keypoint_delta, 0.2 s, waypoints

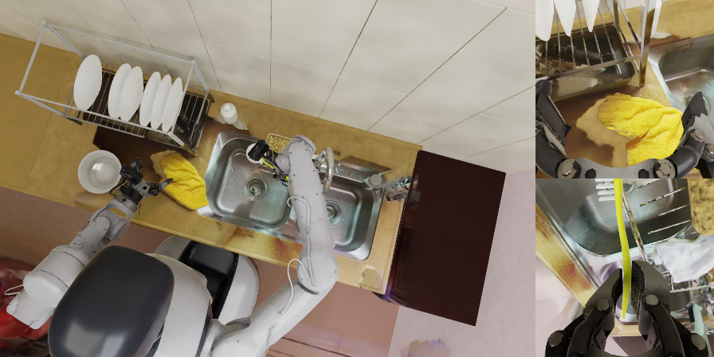R 40 1185 159, -16 99 -6, 60 14 79, 8. L -392 1197 176, 51 31 81, 85 0 -53, 121. Camera 1379, 0 99 11, 100 0 0

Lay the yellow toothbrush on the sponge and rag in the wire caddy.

R519502545518506527512500512
